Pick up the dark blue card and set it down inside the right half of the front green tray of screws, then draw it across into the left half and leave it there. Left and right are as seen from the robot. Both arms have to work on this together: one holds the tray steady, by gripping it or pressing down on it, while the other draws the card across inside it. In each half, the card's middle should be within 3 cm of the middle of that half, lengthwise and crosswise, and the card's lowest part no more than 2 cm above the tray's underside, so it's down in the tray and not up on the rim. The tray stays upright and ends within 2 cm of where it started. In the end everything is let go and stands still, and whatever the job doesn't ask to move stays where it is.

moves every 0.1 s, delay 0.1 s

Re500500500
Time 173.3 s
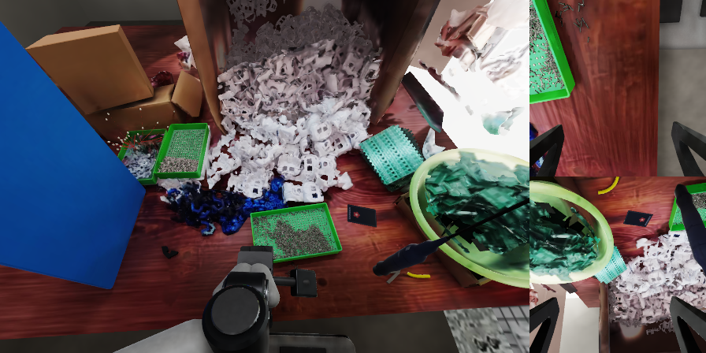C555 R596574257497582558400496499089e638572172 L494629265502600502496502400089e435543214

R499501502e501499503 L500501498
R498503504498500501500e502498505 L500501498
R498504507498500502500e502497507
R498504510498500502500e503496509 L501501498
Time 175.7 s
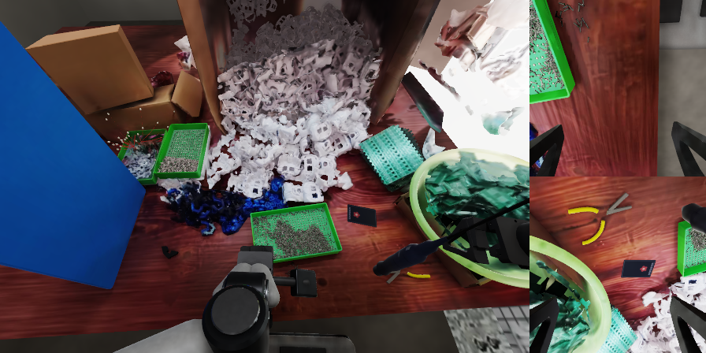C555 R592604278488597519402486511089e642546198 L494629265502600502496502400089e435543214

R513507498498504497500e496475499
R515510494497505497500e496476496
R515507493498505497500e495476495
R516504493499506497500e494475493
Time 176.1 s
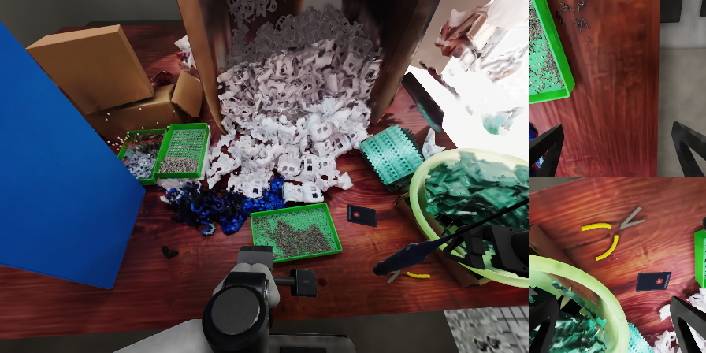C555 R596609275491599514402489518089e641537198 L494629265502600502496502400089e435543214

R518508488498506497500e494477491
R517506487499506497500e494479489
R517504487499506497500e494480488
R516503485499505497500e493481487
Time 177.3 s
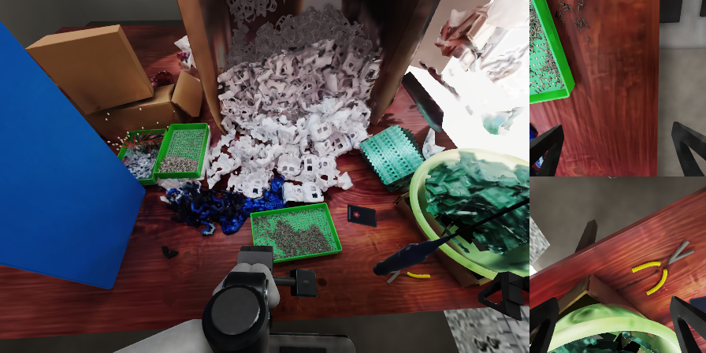C555 R610619254497600507408494539089e634520184 L494629265502600502496502400089e435543214

R506500490501503500500e495494490
R506501491501503500500e496495490
R505501492e497496492
R504499497e497496494
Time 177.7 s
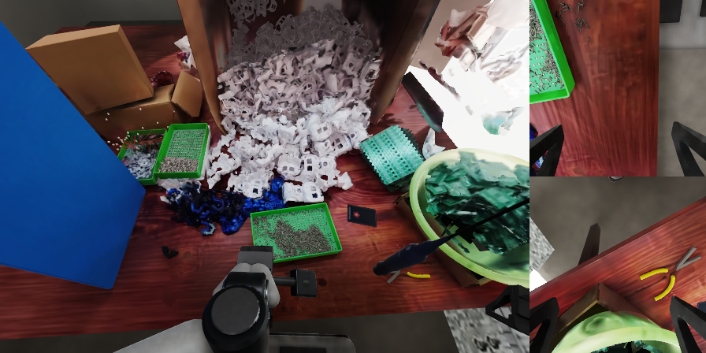C555 R611620249496600507410493543089e633518181 L494629265502600502496502400089e435543214

R504499499501502499500e498497496
R503499499e499498497
R503499499
R503499501
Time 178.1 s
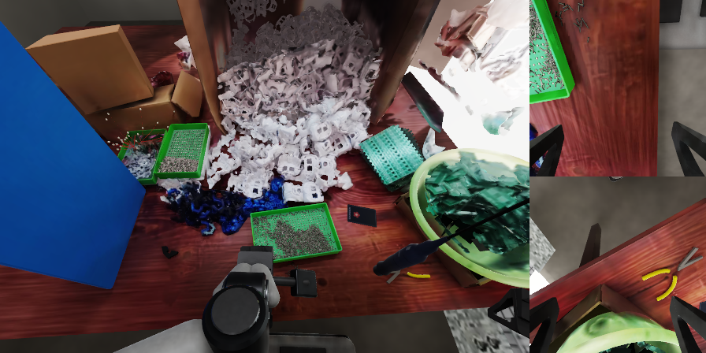C555 R611620248496600508410493544089e632517180 L494629265502600502496502400089e435543214

R503499500
R503500500
R503500500
hold
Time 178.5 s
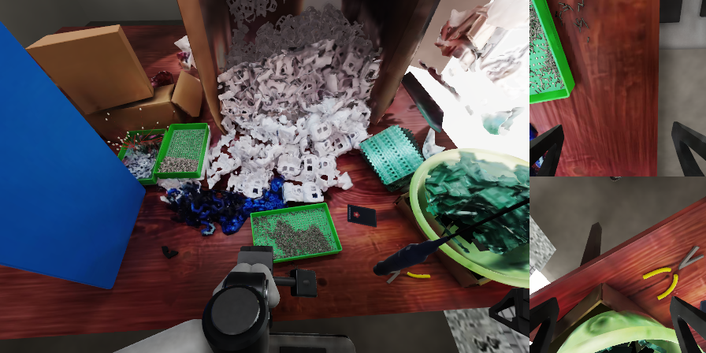C555 R612620248497600508410494544089e632517179 L494629265502600502496502400089e435543214

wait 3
R492501498502501501500 L505499504500500499500
R485502497503502503500 L510499508500500497500
R464505492506504507487 L525498520500500494500
R450508490509506508487 L536498529499501492500e513514529
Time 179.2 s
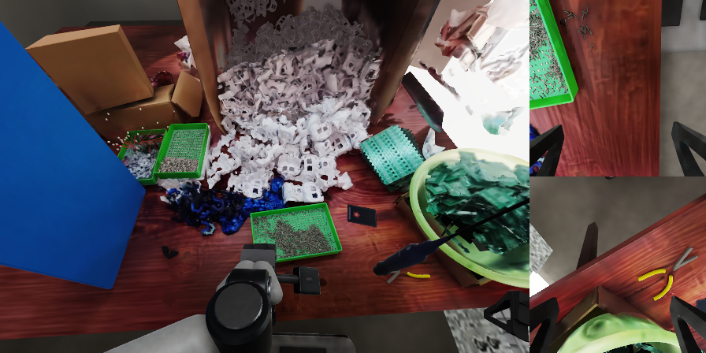C555 R606621248494599514413488547083e631517177 L498628269505600503496503400089e437545218

R440509488510507510484 L544499531499501490500e517517533
R442507493511507510492e503519488 L545498533500502489500
R441504501512506509485 L544498536501502489500
R441502508514505508490 L543502532499501490500
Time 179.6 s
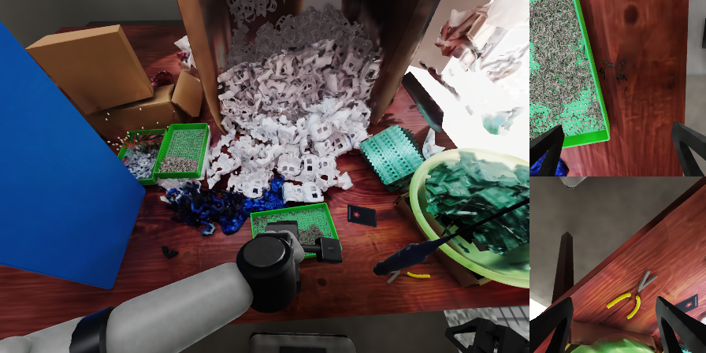C555 R582626242484595527422470555062e631522176 L514628282518598502496503400089e443553228

R440504508513506509485 L544504528498501490500
R435504505511505511491 L546503530499502489500
R436504510512504510485 L545504530499502489500
R435506510511504511490 L544505530499502489500
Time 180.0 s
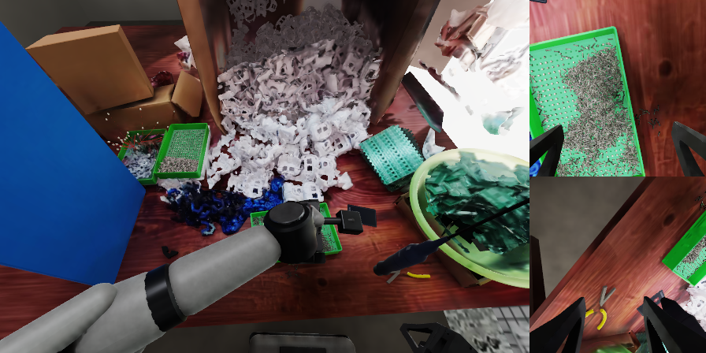C555 R564627246479587545432454557044e634533188 L528630292529596500495501400089e451561236

R433511509508504512485 L544506530499502489500
R437513512508505511491 L544506530500501490500
R440513520509506511485 L544508530500501490500
R442512524508506511490 L545509529499502489500
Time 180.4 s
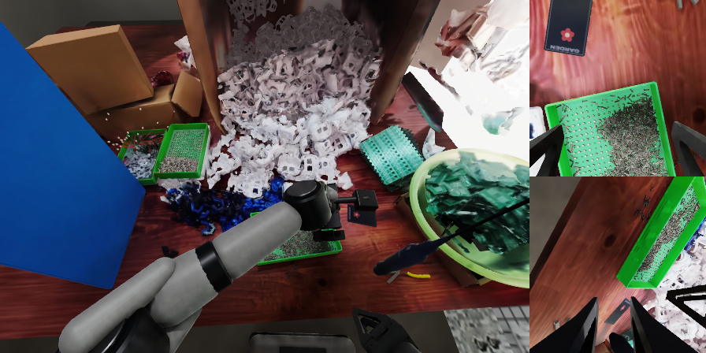C555 R539630256472573563446434553021e627561216 L546633306543590498494501400089e465571244

R451514532508506511487 L543512528499501489500
R457514537509506511493 L543514527499501490500
R470516544507506508490 L543520523499502491500
R478518547504505506500 L543523521499501493500
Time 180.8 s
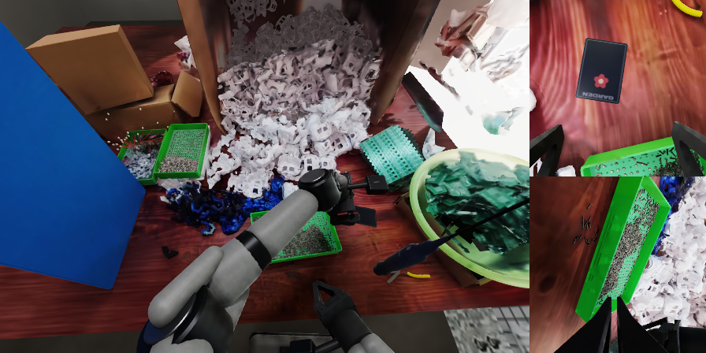C555 R525634271471561574459422547002e616580225 L559639316553585497494501400089e479577248

R486514538501501504500 L534523511499501496500
R493514525 L526519503
R497514510 L514513501
R499516502 L505510501
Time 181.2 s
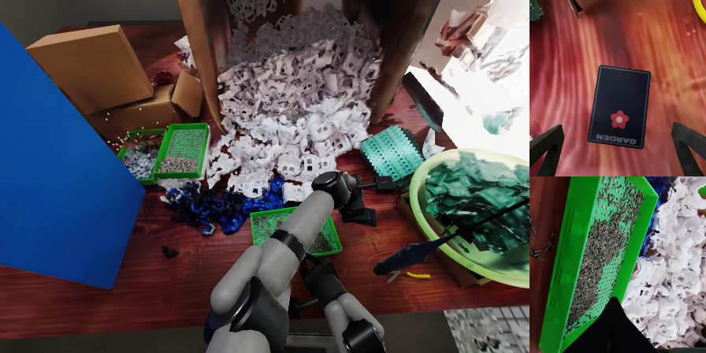C555 R522638287471556578463419545000e611587226 L570648320557582495492500400089e494580250

R497513496 L501507501
R497511496 L501506501
R497507497 L502502501
R497505497 L503499501
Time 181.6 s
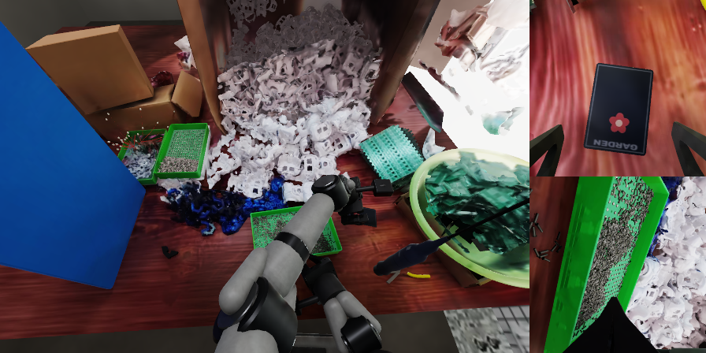C555 R522641286471556577463419545000e611589225 L570651320557582495492499400089e496580250

R497504498 L502498502
R497503498 L501499502
R497503498 L501499502
R497504498
R498503498
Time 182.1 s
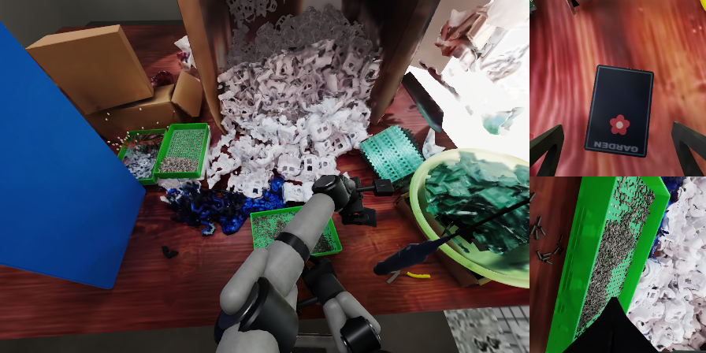C555 R521641286470557577463419546000e611589225 L570651320557582495492499400089e496580250

R499502499
hold
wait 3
L504501499500500500495
L509503497500501500495
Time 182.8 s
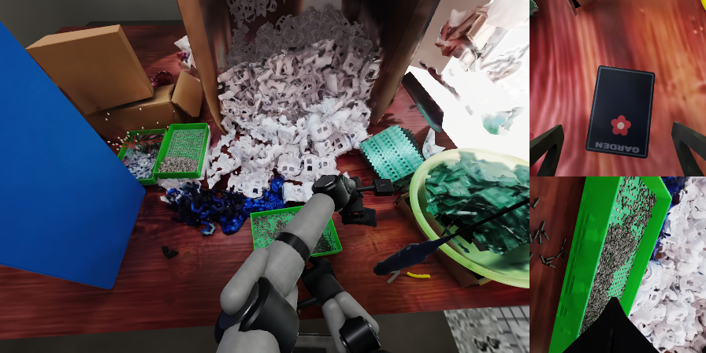C555 R521642286470557576463419546000e611589225 L570651320557582495492500400088e497581250

L515509495500501500495
L517513495500501499495
L512512496499501499495
L506509497
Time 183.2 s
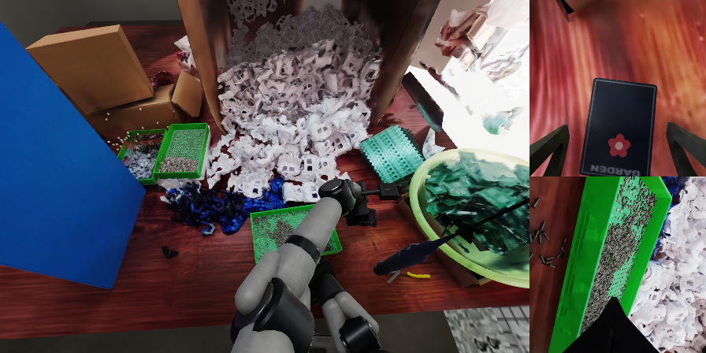C555 R521642286470557576463419546000e611589225 L575655319557582495491500400080e501581250

L502505499
L501504499
L500504499
L500503499
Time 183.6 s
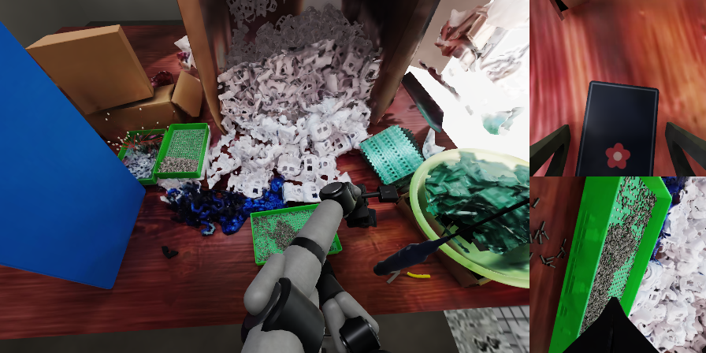C555 R521642286470557576463419546000e611589225 L576657319557582494491500400078e504581249

L500503499500500500495
L500502499500500500495
L500502498499500500495
L500502498499500501495
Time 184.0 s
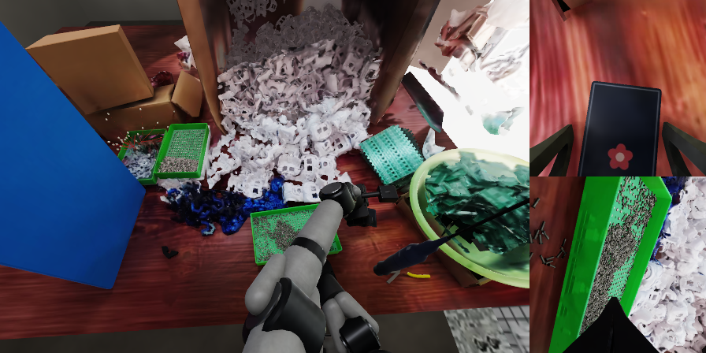C555 R521642286470557576463419546000e611589225 L576657319558582495491500400073e505581249

L500502498499500501495
L499502498500500500495
L499502499500500500495
L499502498499500500495
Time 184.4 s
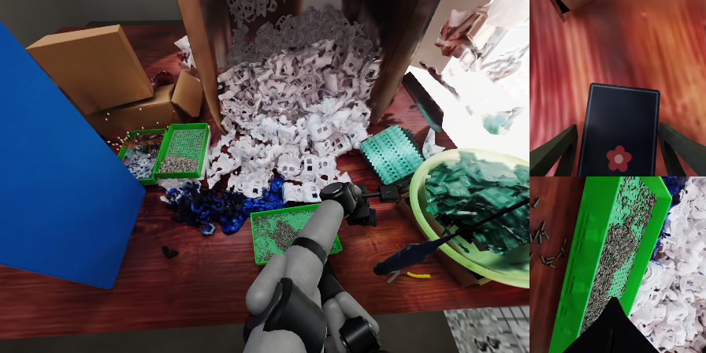C555 R521642286470557576463419546000e611589225 L576657319558581495490500400064e505581249

L499501499499500500495
L498502500500500501495
L498502500500500501495
L498501500500500500495
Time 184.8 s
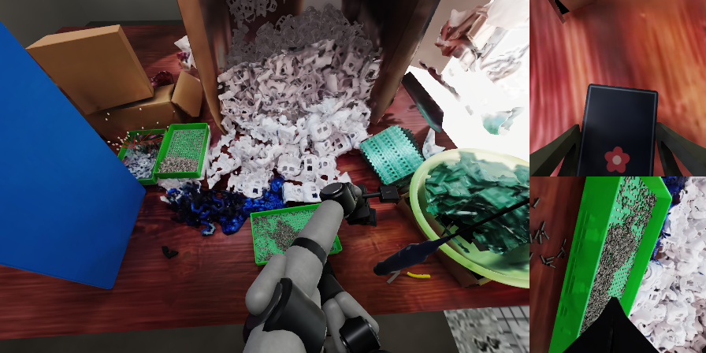C555 R521642286470557576463419546000e611589225 L576657319558581495491500400062e505581249

L498501500500500500508
L500498500
L500495500
L499489500
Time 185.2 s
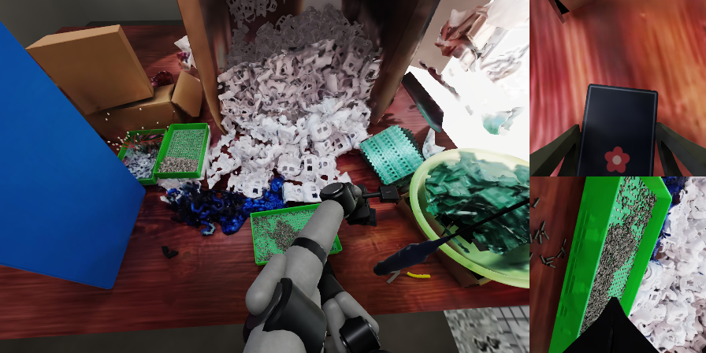C555 R521642286470557576463419546000e611589225 L576657319558582495491500400062e504581249

L499482501
L499474503
L500468504
L500477504
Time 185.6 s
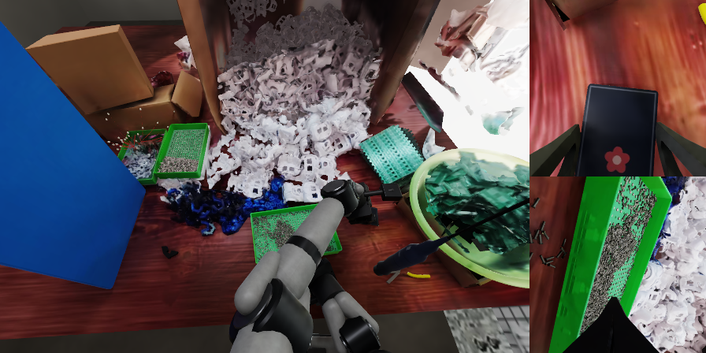C555 R521642286470557576463419546000e611589225 L576652318558582494491499400062e500581249

L500489502
L500496501
L500497500
L501496500
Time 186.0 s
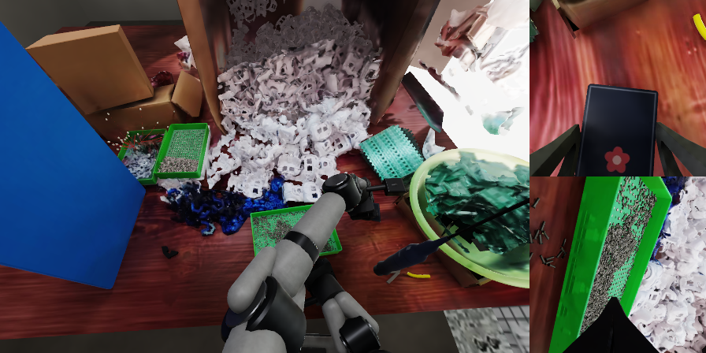C555 R521642286470557576463419546000e611589225 L575648319557582495491500400062e498580250

L502496500
L501497500
L501498500
hold
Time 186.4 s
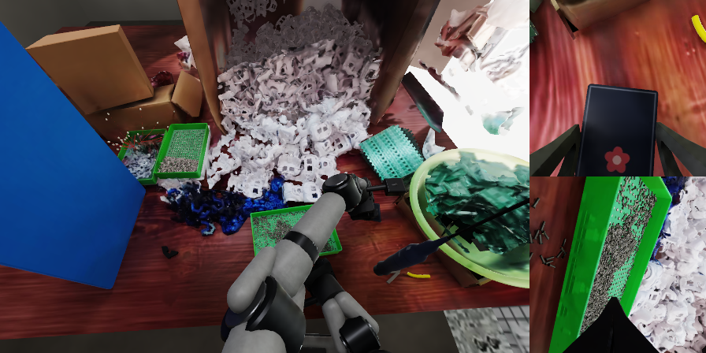C555 R521642286470557576463419546000e611589225 L576648319558582495491500400062e498580250

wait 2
R500502502 L495493499500498500500
R499505505500501500500 L489488497500496500500
R499510506 L471486495501491501500
R498513505500502500500 L454488493501487501500
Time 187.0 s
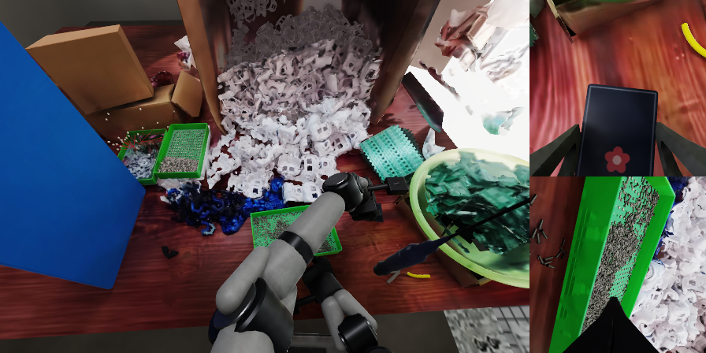C555 R521644287471557576463419547000e610590225 L574643317558581496494499400062e492581249

R498512502 L444496490500486501500
R498508500 L441504488500486502500
R500503501 L445509486499487501500
R501503501 L447510486500487501500
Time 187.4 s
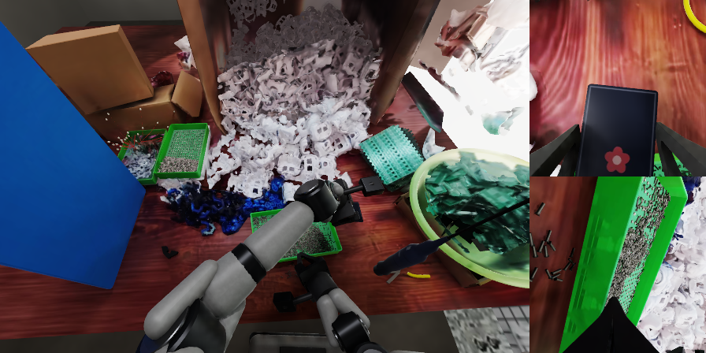C555 R521648288472558577464420547000e608593224 L553640312558581508513500401062e470583242

R500503500 L449518488500491501500
R500503500 L452526489500496501500
R499503500 L469527494
R500504499 L485523497
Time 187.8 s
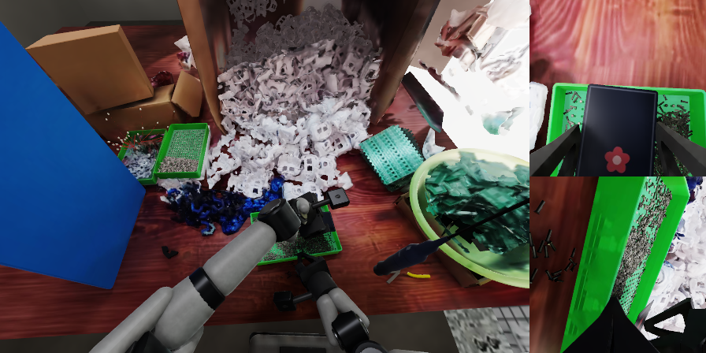C555 R521648289472557577464419547000e608593224 L536647309555582512521500402062e459585235

R500504499 L499515501
R501503498 L500512503
R501503498 L501510503
R500503498 L502508502
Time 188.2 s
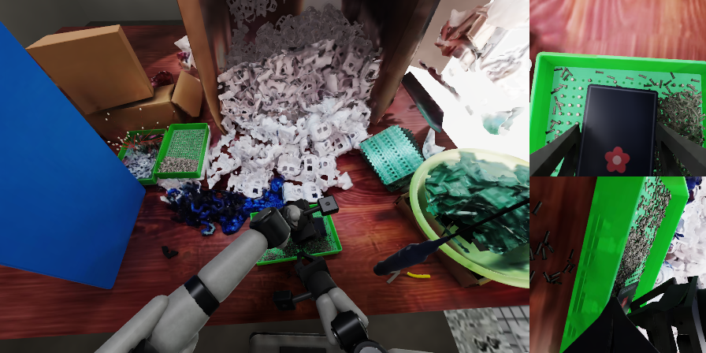C555 R520649289472557577464419547000e608594224 L534653308556582511521499402062e458587233

R500502498 L502505502
R501502499 L502504502
R501502499 L502502503
L502502503
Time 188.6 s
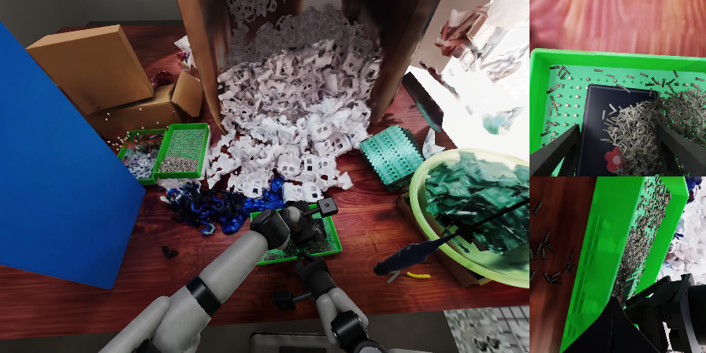C555 R520649289472557577465419546000e608594224 L534654308556582512521499402062e458588233

L501502502
L501502502
L501502502
L501501502
L501502501
hold
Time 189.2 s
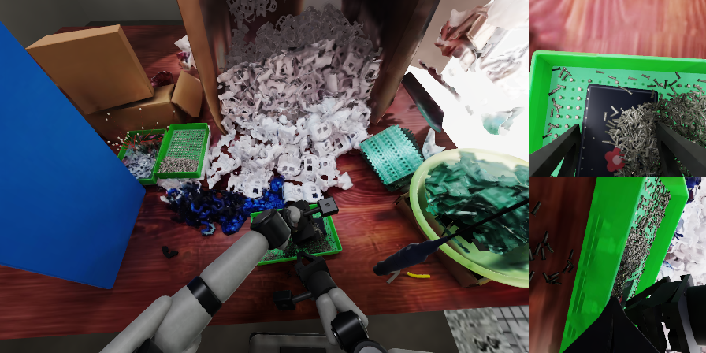C555 R520649289472557578465419546000e608594224 L534655308556582512521500402062e458588233

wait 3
L496501499
L491501498
L480501496
L468501494
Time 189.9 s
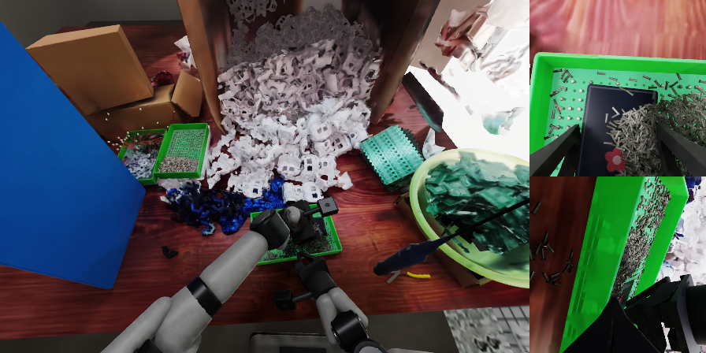C555 R520649289472557578465419546000e607594224 L534654308557581513521501402062e458588233

L460501494
L460501493
L463502492
L463501492
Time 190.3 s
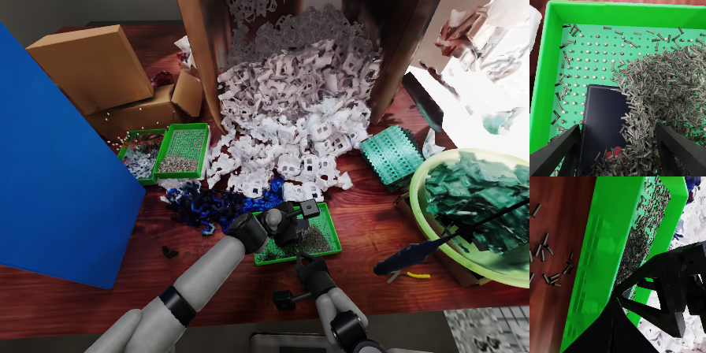C555 R520649289472557577465419546000e607594224 L521654307557581514521502402062e451585228

L462501492
L462501491
L471502493
L480501494
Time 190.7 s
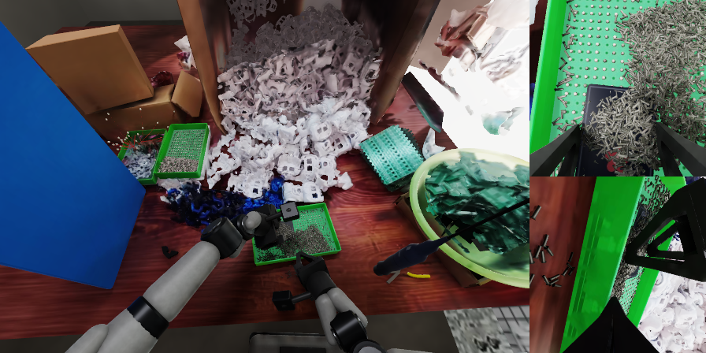C555 R520649289471557577465419546000e607594224 L509654306557581514521502402062e445582224

L490501496
L493501496
L495501497
L495501497
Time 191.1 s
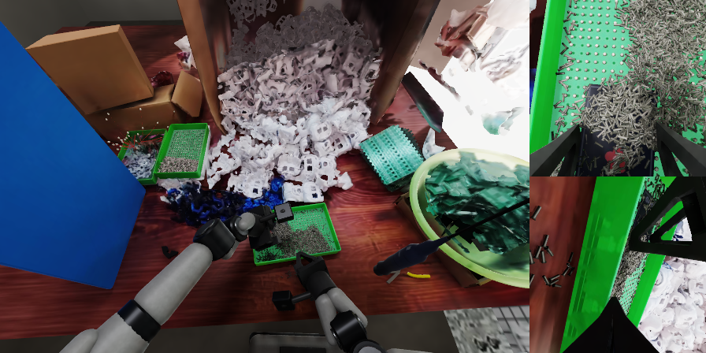C555 R520649289471557577465419546000e607594224 L507654305557581514521502402062e443581223

L495501497
L495501497
L496500498
L498500498
hold
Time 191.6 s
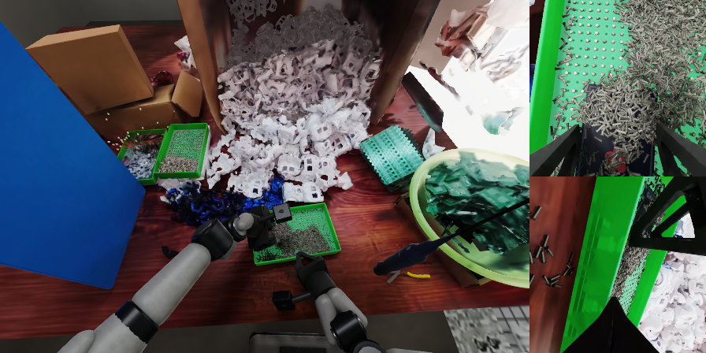C555 R520649289471557577465419546000e607594224 L506655305556581513521501402062e443580223

hold
hold
hold
L500500500500500500520
L500500500500500500520
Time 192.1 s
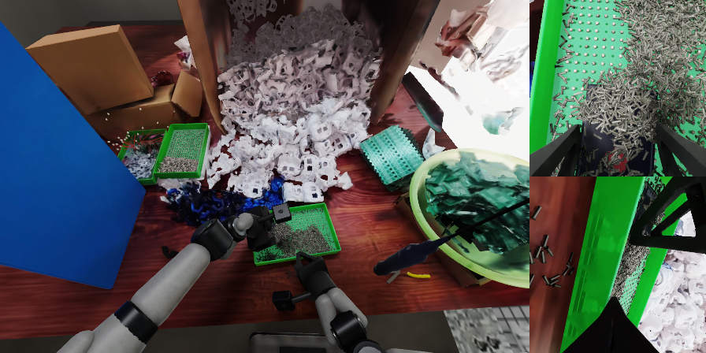C555 R520649289471557577465419546000e607594224 L505655305556582513522501402065e443580223

L501500500500500500513
hold
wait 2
R500496501 L502496500
R500493501 L501492500
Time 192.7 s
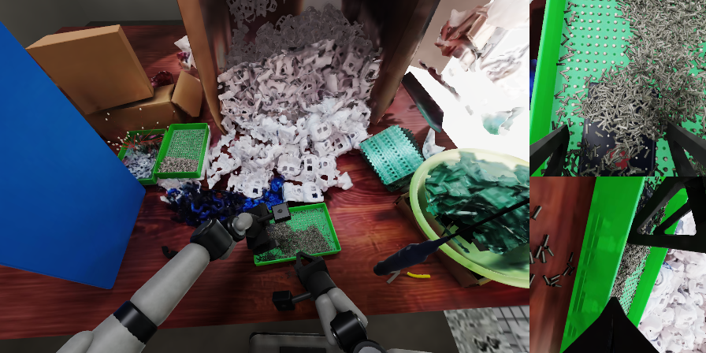C555 R520649289471557577465419547000e608594224 L505655305556582513522501402080e442579223

R500486498 L500480500
R500480496 L500467502
R499475493 L499455506
R499471492503500502500 L498451506
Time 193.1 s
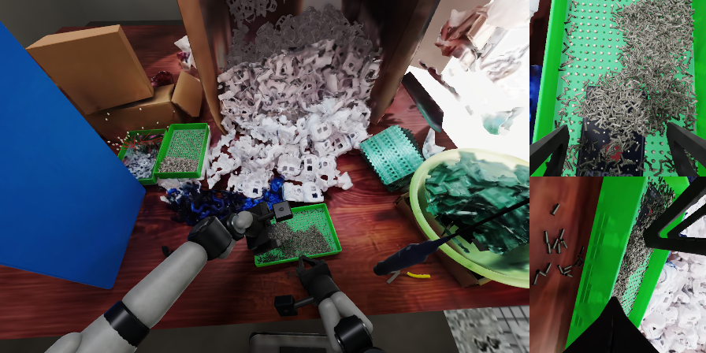C555 R521647286472560575464421549000e609592224 L506648303556582512522499402081e441576222

R499476491503500502500 L497458505
R499480493503500501500 L497464506
R498485499503500501500 L498480504
R496487503503500502500 L499490503
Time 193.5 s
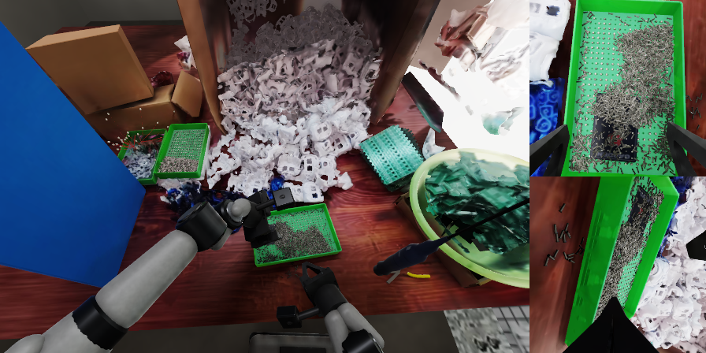C555 R522642280473560575463421549000e611589225 L505634304556582512522500402081e438569222

R496490505503500502500 L499495503
R496490505503500502500 L500495503
R495490504503500502500 L500495503
R495490504503500502500 L500495503
R496492504 L500496503
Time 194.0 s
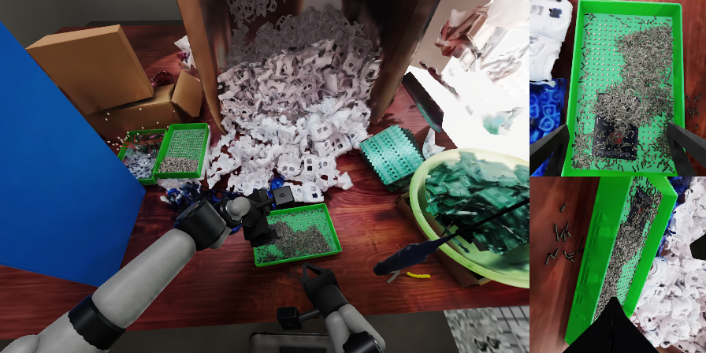C555 R522641280473560576463421549000e611588225 L505634304556582513522500402081e438568222

R497495503 L501497502
R498495502 L501498501
R498497501 L501498501
hold
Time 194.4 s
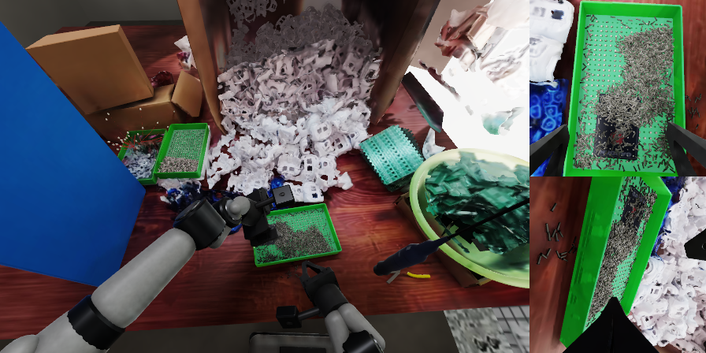C555 R522639281472558576464420548000e611588225 L505633304556582513522501402081e438568222

hold
hold
hold
hold
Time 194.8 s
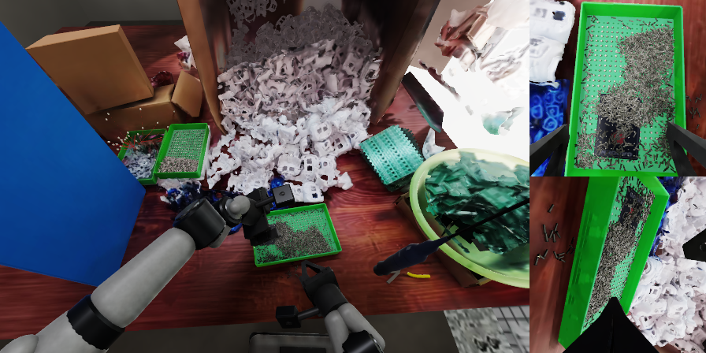C555 R521639281472558576464420548000e611588225 L505633304556582513522501402081e438568222

hold
hold
hold
hold
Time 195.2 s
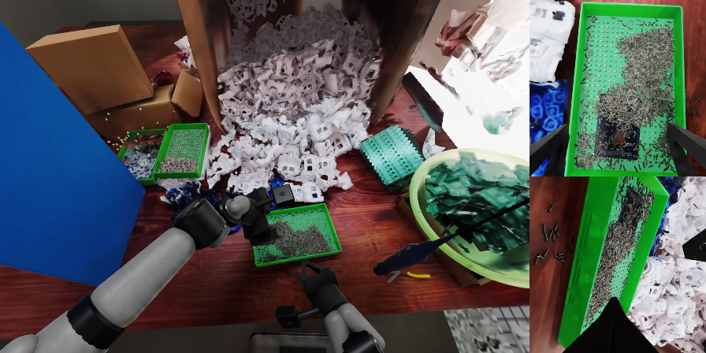C555 R521639281472558576464420548000e611588225 L505633304556582513522501402081e438568222

hold
hold
hold
hold
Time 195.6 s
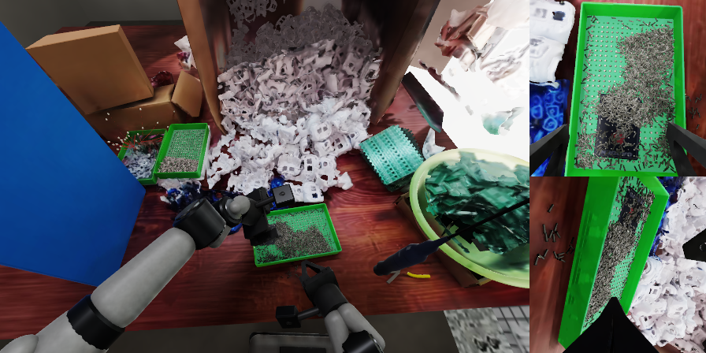C555 R521639281472558576464420548000e611588225 L505633304556582513522501402081e438568222

hold
hold
hold
hold
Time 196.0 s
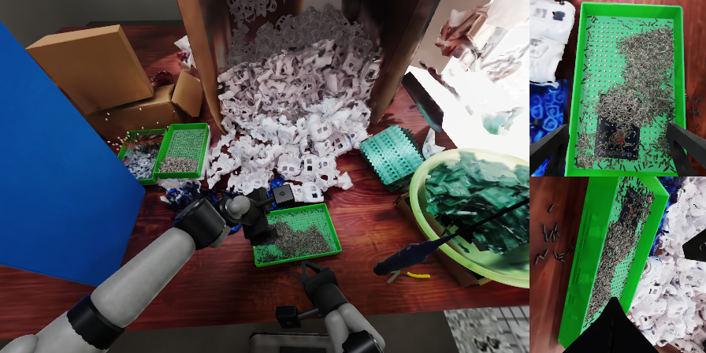C555 R521639281472558576464420548000e611588225 L505633304556582513522501402081e438568222

done
